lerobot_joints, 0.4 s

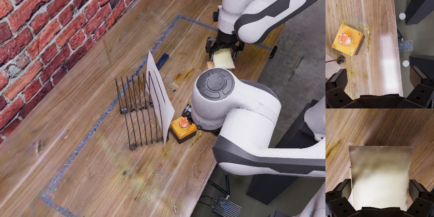R joints -12 -2 11 -147 1 146 10, 448 -261 133, 0 0 -100, -84 -55 0, 78. L joints -1 -30 -12 -157 -25 130 54, 360 130 242, 4 -24 -97, -99 8 -6, 85. Camera 273 550 996, 26 -47 -84, -88 -48 0
{"right_j1.pos": -12.2, "right_j2.pos": -1.6, "right_j3.pos": 11.2, "right_j4.pos": -147.0, "right_j5.pos": 0.5, "right_j6.pos": 145.7, "right_j7.pos": 10.1, "right_grip.pos": 92, "left_j1.pos": -1.0, "left_j2.pos": -30.4, "left_j3.pos": -11.5, "left_j4.pos": -157.2, "left_j5.pos": -24.8, "left_j6.pos": 129.7, "left_j7.pos": 54.2, "left_grip.pos": 100}

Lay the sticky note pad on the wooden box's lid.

{"right_j1.pos": -10.6, "right_j2.pos": -1.8, "right_j3.pos": 13.2, "right_j4.pos": -148.3, "right_j5.pos": 1.5, "right_j6.pos": 146.3, "right_j7.pos": 17.3, "right_grip.pos": 45, "left_j1.pos": -1.0, "left_j2.pos": -30.4, "left_j3.pos": -11.5, "left_j4.pos": -157.2, "left_j5.pos": -24.8, "left_j6.pos": 129.7, "left_j7.pos": 54.2, "left_grip.pos": 100}
